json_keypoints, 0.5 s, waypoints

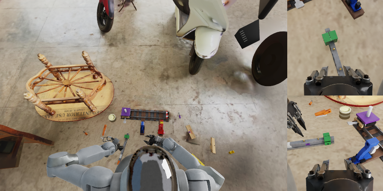R 332 20 151, 30 64 -71, 91 -42 0, 39. L 281 240 90, 23 -17 -96, -52 -85 3, 40. Camera 46 17 1541, 47 1 -88, 0 -100 -1
{"right": {"points": [296.7, -56.7, 236.1, 305.5, 32.2, 150.6, 359.3, 7.3, 150.8]}, "left": {"points": [252.7, 260.8, 204.6, 265.1, 214.9, 90.4, 296.2, 265.7, 88.9]}}

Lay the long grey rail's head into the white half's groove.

{"right": {"points": [296.5, -57.0, 235.9, 305.0, 31.8, 150.2, 359.3, 6.5, 150.4]}, "left": {"points": [224.2, 241.1, 209.5, 245.9, 204.3, 93.4, 261.5, 262.0, 93.4]}}
